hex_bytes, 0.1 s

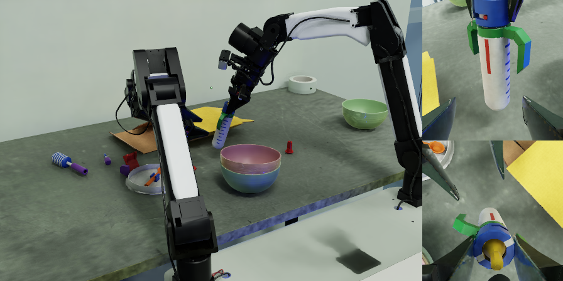R 51 430 1265, -44 88 16, 13 -12 98, 33. L -25 483 1261, 83 42 36, 28 24 -93, 60. Camera 592, 0 38 92, 100 0 0

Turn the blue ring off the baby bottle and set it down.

800802805800800800FFF800800800800800800519
